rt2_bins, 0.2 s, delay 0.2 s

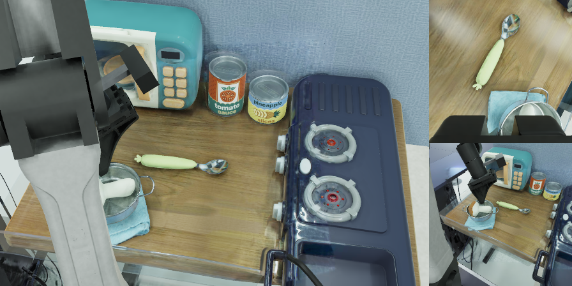R 306 126 51, 2 -38 -92, -83 -52 19, 5. Camera -179 -133 658, 68 12 -73, 17 -99 0

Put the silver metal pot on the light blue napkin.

0 128 128 128 128 127 128 255
